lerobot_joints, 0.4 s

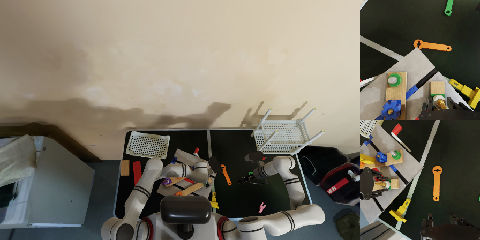R joints 16 62 -96 -84 -87 -91 -193, 265 -336 152, -1 33 -94, 38 -87 -31, 41. L joints -98 -114 141 62 101 70 -204, 268 -127 112, 8 -16 -98, -89 -45 0, 34. Camera -12 21 1329, 50 0 -87, 0 -100 0
{"right_j1.pos": 16.1, "right_j2.pos": 62.0, "right_j3.pos": -96.5, "right_j4.pos": -84.5, "right_j5.pos": -87.4, "right_j6.pos": -91.3, "right_j7.pos": -193.1, "right_grip.pos": 65, "left_j1.pos": -98.4, "left_j2.pos": -114.0, "left_j3.pos": 141.2, "left_j4.pos": 61.7, "left_j5.pos": 101.2, "left_j6.pos": 69.6, "left_j7.pos": -203.9, "left_grip.pos": 55}

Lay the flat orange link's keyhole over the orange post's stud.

{"right_j1.pos": 16.1, "right_j2.pos": 62.0, "right_j3.pos": -96.5, "right_j4.pos": -84.5, "right_j5.pos": -87.4, "right_j6.pos": -91.3, "right_j7.pos": -193.1, "right_grip.pos": 66, "left_j1.pos": -100.4, "left_j2.pos": -108.5, "left_j3.pos": 138.2, "left_j4.pos": 68.2, "left_j5.pos": 98.6, "left_j6.pos": 74.3, "left_j7.pos": -206.6, "left_grip.pos": 54}
